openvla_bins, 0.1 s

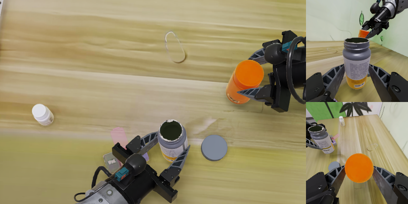R 169 -44 776, -62 10 78, 23 -93 30, 52. L 42 76 786, 66 -58 48, 75 54 -38, 51. Camera 850, 0 -30 -95

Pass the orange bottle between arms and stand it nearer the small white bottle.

128 128 128 128 128 128 33 128 129 136 134 123 131 31
